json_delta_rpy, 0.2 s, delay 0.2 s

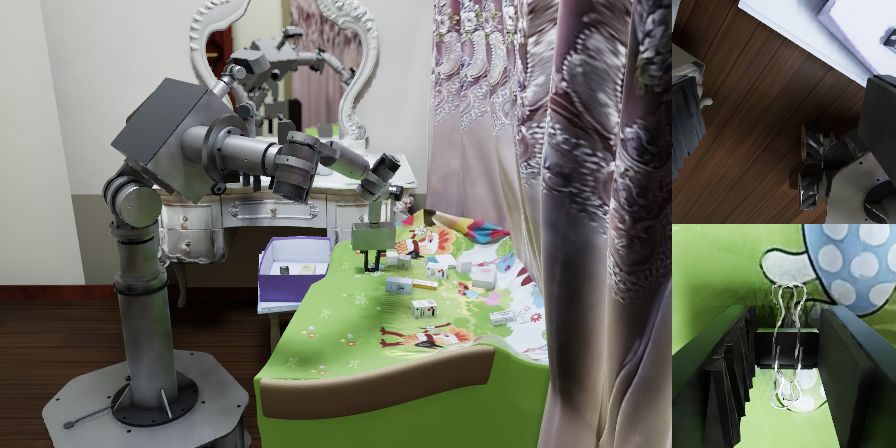R 524 -73 20, 8 15 -98, 87 -49 0, 28. L 351 451 212, -1 0 -100, 3 -100 0, 72. Camera -655 -1512 852, 55 76 -34, 81 -58 0

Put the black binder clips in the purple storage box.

{"right": {"position": {"x": -1.8, "y": -0.9, "z": 45.2}, "rotation": {"roll": 0.0, "pitch": 0.3, "yaw": -0.1}, "grip": 0.37}}
